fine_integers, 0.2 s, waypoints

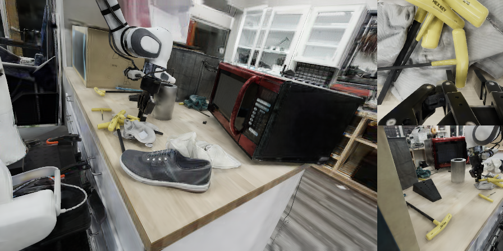R 435 -9 24, -22 -9 -97, 9 99 -11, 31. Camera 129 -654 313, 61 70 -38, 79 -59 19
43471,-940,2389,-1467,-29199,1496,3063

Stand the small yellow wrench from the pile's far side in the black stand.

43133,-977,2479,-1532,-29331,1482,10
